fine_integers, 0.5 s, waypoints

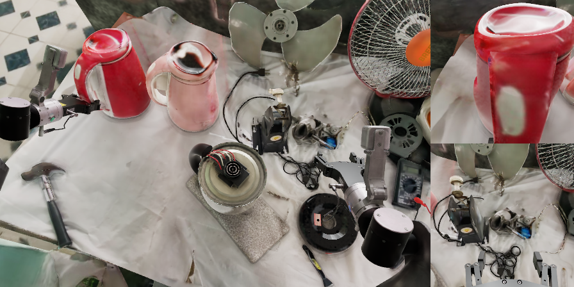R 463 -225 211, 80 13 -59, 15 -99 -2, 71. L 554 448 121, 69 -15 -71, -21 -98 0, 36. Camera 129 1 901, 42 8 -91, 18 -98 0
46290,-22533,21064,-27190,-1838,-13832,7060,55374,44820,12073,28141,-3019,11577,3633

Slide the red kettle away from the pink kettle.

46290,-22533,21064,-27190,-1838,-13832,7060,49589,53194,12128,27452,-4883,11294,0
